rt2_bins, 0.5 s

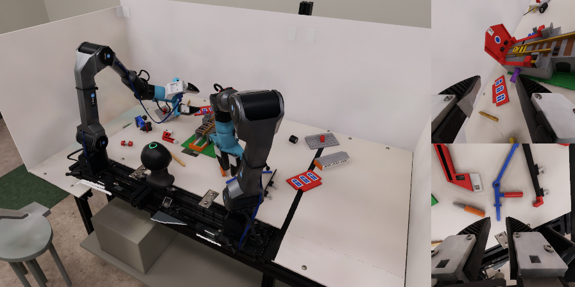R 147 -173 203, 3 -10 -99, -39 -92 8, 30. L 440 142 249, 74 -57 -36, -64 -42 -64, 69. Camera -543 -509 840, 71 40 -57, 49 -87 0

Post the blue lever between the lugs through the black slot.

0 128 126 109 128 128 128 175 128 128 128 128 128 128 66
